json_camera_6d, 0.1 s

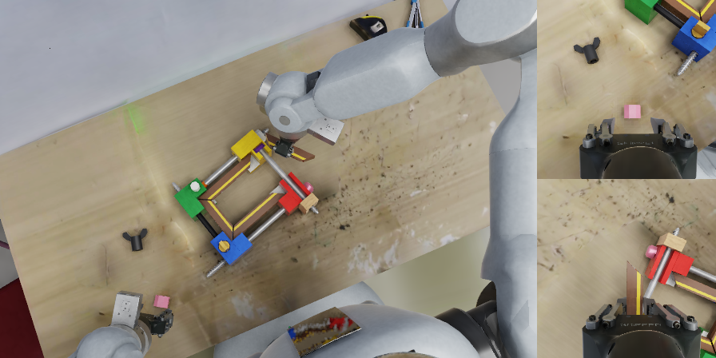R 43 -64 1167, -1 22 97, -44 88 -20, 24. L -238 271 1136, 4 -4 100, 99 16 -3, 56. Camera 1239, 0 -22 -98
{"right": {"position": [0.043, -0.064, 1.167], "rotation": [0.900, 0.427, -0.092, -0.437, 0.876, -0.204], "gripper": 0.024}, "left": {"position": [-0.238, 0.271, 1.136], "rotation": [0.159, -0.986, -0.042, 0.987, 0.160, -0.032], "gripper": 0.056}}

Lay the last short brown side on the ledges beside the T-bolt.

{"right": {"position": [0.024, -0.050, 1.164], "rotation": [0.830, 0.545, -0.117, -0.558, 0.811, -0.176], "gripper": 0.000}, "left": {"position": [-0.238, 0.271, 1.136], "rotation": [0.159, -0.986, -0.042, 0.987, 0.160, -0.032], "gripper": 0.056}}
